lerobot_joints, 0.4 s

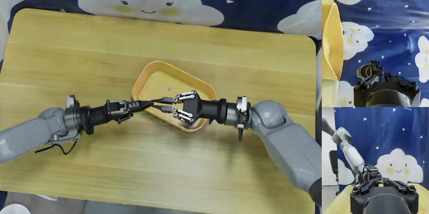R joints -16 49 -50 64 68 32 -62, 470 17 193, 0 100 1, 100 0 0, 13. L joints 10 -50 74 -62 -132 28 69, 468 29 193, 27 -93 24, 1 26 97, 10. Camera 114 -41 1333, 29 3 -96, 11 -99 0
{"right_j1.pos": -16.2, "right_j2.pos": 48.6, "right_j3.pos": -49.6, "right_j4.pos": 64.4, "right_j5.pos": 67.5, "right_j6.pos": 31.6, "right_j7.pos": -62.2, "right_grip.pos": 15, "left_j1.pos": 10.3, "left_j2.pos": -50.2, "left_j3.pos": 74.1, "left_j4.pos": -62.2, "left_j5.pos": -132.2, "left_j6.pos": 27.8, "left_j7.pos": 68.8, "left_grip.pos": 11}

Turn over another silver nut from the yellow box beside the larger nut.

{"right_j1.pos": -15.9, "right_j2.pos": 47.2, "right_j3.pos": -49.5, "right_j4.pos": 64.6, "right_j5.pos": 67.8, "right_j6.pos": 31.2, "right_j7.pos": -63.2, "right_grip.pos": 23, "left_j1.pos": 9.5, "left_j2.pos": -48.0, "left_j3.pos": 74.7, "left_j4.pos": -63.0, "left_j5.pos": -130.9, "left_j6.pos": 27.6, "left_j7.pos": 67.5, "left_grip.pos": 5}
